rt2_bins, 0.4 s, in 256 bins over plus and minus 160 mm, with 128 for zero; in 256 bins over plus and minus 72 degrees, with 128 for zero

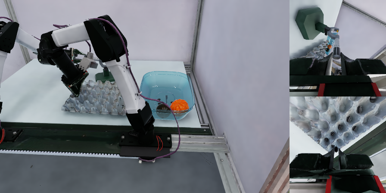R 170 6 104, 29 -26 -92, -70 -72 -2, 12. L 466 45 145, 27 -93 -25, 36 -14 92, 24. Camera -552 -333 565, 84 5 -55, 5 -100 0

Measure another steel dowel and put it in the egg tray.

0 127 129 126 128 128 128 255 128 129 127 128 130 128 255
